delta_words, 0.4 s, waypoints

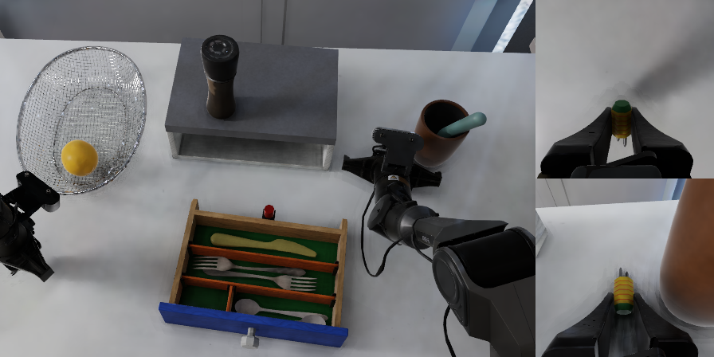R 245 851 531, 18 50 85, 98 -1 -20, 20. L -354 829 311, 0 100 -1, 79 -1 -62, 19. Camera 861, 2 87 48, 100 -3 0

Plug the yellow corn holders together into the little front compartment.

R left 26 up 68 near 44 ccw 6 tipright 4 close 20 L right 101 up 53 away 23 tipnear 1 ccw 15 tipright 7 close 19
